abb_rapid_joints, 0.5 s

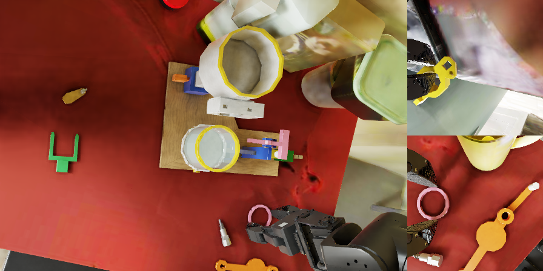R joints 63 -163 -26 -109 43 -25 19, 344 -168 9, 0 -1 -100, -64 77 -1, 55. L joints -85 76 -108 -78 -32 4 -97, 303 689 132, -46 58 -67, -85 -9 51, 11. Camera 366 336 868, 12 -35 -93, 28 -89 37
T_ROB_R: MoveAbsJ [63.2,-162.5,-25.8,-108.6,43.0,-25.4,19.2], vmax, fine, tool0;
T_ROB_R: g_MoveTo 54.9;
T_ROB_L: MoveAbsJ [-85.2,76.3,-108.2,-77.8,-32.1,4.3,-97.2], vmax, fine, tool0;
T_ROB_L: g_MoveTo 10.6;

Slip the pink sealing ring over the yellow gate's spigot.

T_ROB_R: MoveAbsJ [62.5,-162.2,-26.4,-108.9,42.7,-26.1,18.9], vmax, fine, tool0;
T_ROB_R: g_MoveTo 14.5;
T_ROB_L: g_MoveTo 0.0;
